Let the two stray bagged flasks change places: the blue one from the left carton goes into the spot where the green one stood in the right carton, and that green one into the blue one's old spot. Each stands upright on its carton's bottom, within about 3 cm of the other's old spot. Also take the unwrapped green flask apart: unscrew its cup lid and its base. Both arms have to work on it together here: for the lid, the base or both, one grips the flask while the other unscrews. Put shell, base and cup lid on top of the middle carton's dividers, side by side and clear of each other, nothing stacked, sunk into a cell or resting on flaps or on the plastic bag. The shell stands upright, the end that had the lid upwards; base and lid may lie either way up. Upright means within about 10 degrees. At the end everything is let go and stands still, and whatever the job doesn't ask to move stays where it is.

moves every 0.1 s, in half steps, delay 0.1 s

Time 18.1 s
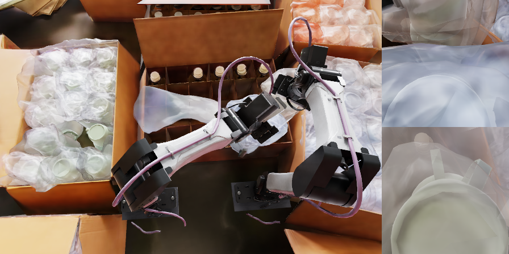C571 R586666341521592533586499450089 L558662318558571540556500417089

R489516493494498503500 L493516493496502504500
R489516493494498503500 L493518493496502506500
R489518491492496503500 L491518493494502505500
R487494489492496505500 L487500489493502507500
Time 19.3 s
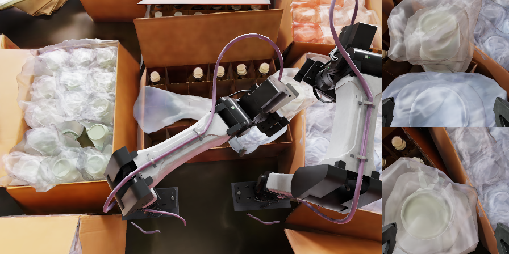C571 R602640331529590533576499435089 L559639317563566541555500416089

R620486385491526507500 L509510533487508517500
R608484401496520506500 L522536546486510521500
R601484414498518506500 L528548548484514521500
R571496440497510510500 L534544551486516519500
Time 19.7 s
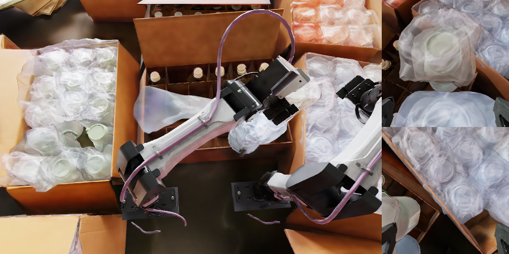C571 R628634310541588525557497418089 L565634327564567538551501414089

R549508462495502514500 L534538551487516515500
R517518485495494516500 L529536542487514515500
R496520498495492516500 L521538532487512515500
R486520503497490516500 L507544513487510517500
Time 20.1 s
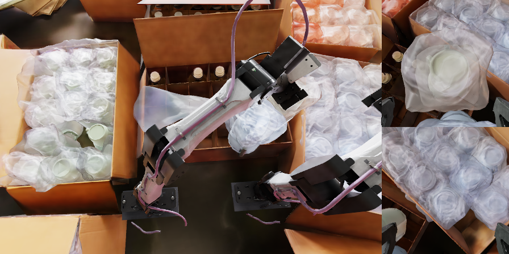C571 R634633307541588524555497416089 L572633335566566536546502411089

R486518503497492514500 L494550500485506517500
R486518503497492514500 L485550493485504517500
R486518501495494514500 L484546495485502515500
R486518501495494514500 L486544499487500513500
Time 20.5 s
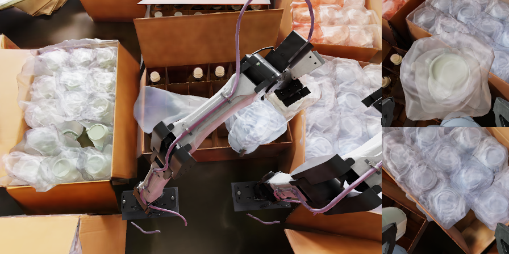C571 R633633307541588524556497417089 L573634335565568533544502410089

R486518501495494514500 L488542501487500511500
R486518501497494514500 L488542501487500511500
R486518503497494514500 L488542501487500511500
R488518501497494514500 L488542501487500511500
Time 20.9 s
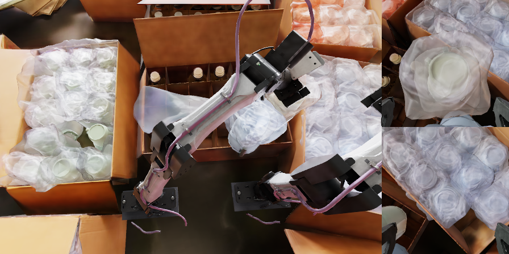C571 R633634307540589524556497417089 L573633335565568533544501410089

R492516501497496512500 L488542501487500513500
R492514501497496510500 L490542501489500513500
R492514501497496510500 L490542501489500513500
R492514501497496510500 L490546499487500513500
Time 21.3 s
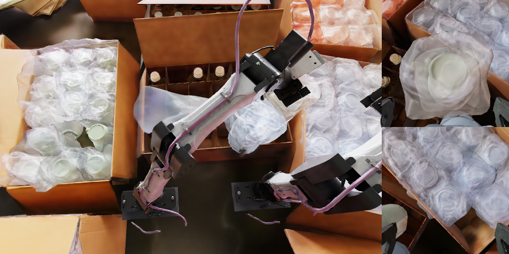C571 R633634307539589524557497418089 L573633335566568533544502410089

R492514501497496510500 L488546501487500513500
R492514501497498510500 L488546501487498513500
R492514501497498510500 L490546501487498513500
R494512500497498508500 L490546501487498513500
R494508502500498506500 L490546501487498513500
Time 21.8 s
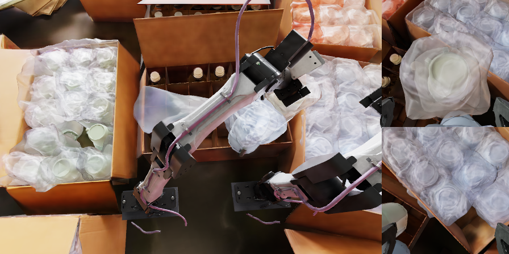C571 R632635307538590524557498418089 L573633335565568533544502410089

R494508502500498506500 L488546501487498513500
R494508502500498506500 L488544501487500511500
R496508500500498506500 L488540499489500511500
R496508500498498506500 L490534499489500509500
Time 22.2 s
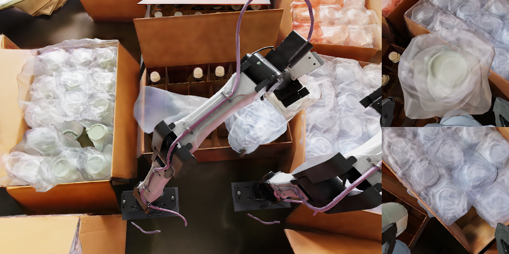C571 R632635307537590524557498418089 L572635335565569532544501410089

R496508500498498506500 L490534497491500509500
R496508500498498506500 L490534497491500509500
R496508500498498506500 L490534497491500509500
R496508500498498506500 L498554500491500509500
R496506500 L508574501491500509500
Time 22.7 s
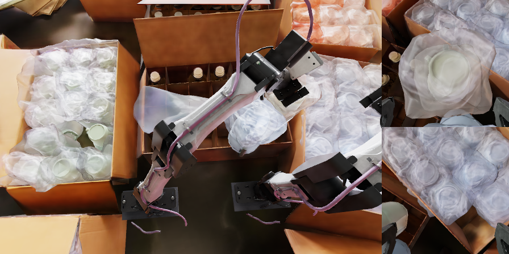C571 R632635307537590523557498418089 L572635335564570532544501410089

R496504500 L522608504491500509500
R496504502 L536624507494500505500
R496506502 L539628511
R496506502 L541626509
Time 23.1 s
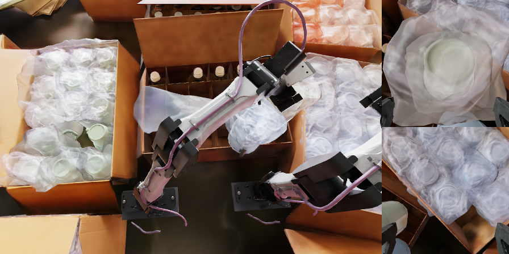C571 R632635307537590523557498418089 L574651336561573529543500410089

R496506500 L541602511
R496506502 L541580513
R496506502 L549556520
R496506502 L550546522
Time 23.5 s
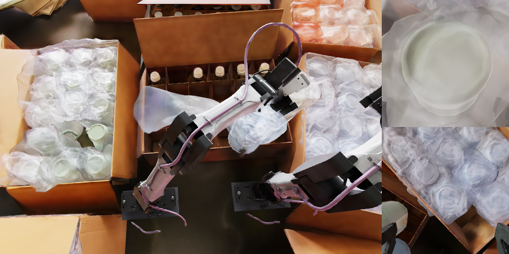C571 R632635307537590523557498418089 L580664338562573529542499409089

R496506500 L552536522
R496506500 L552522522
R496506502 L531512511
R498504502 L512514503498494504500
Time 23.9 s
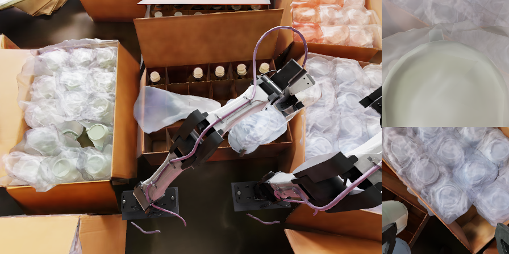C571 R632635307536590523558498418089 L589667342565571529542499409089

R498504500 L492520497496494506500
R498504500 L486520497496494506500
R498504500 L486520495496494506460
R498504500 L488518495496496506460
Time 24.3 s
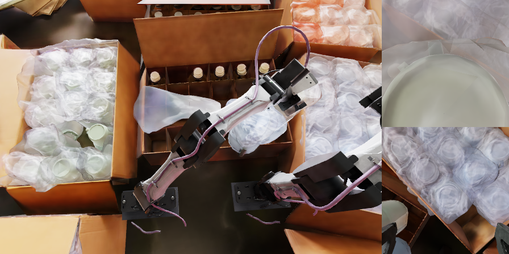C571 R632635307536590523558498418089 L589668341564571529542499409087

R498504500 L488516495496496506460
R498504500 L488516495495496508460
R498504500 L489516493495496508460
L489516493495496508490
